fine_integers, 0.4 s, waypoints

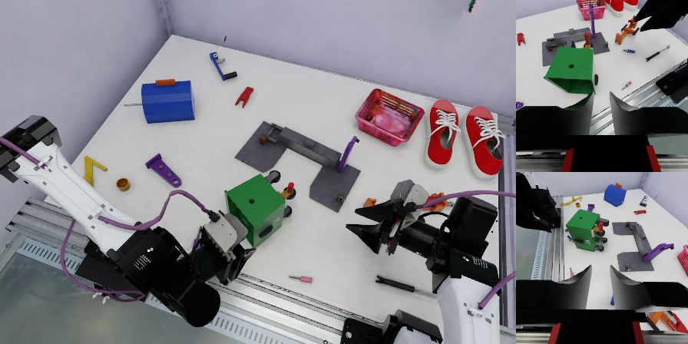R 185 -161 163, 26 95 -19, 96 -26 1, 38. L 69 31 141, 83 -49 -29, -50 -87 3, 32. Camera -153 -67 800, 50 17 -85, 33 -94 1
18516,-16140,16327,-15559,-11952,-12954,3765,6892,3126,14086,22135,-5703,16367,3153

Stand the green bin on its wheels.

18542,-16144,16348,-15559,-11956,-12958,3711,6948,4587,7962,22021,-5698,16917,3154
